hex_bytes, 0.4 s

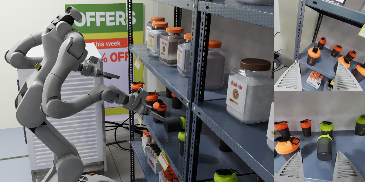R 130 751 1658, 78 52 34, 35 9 -93, 108. L -155 655 2061, 85 40 35, 48 -29 -83, 118. Camera 862, 0 34 94, 100 0 0

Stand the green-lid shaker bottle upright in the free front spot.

84293D99070C5908BD253800800800800800800034
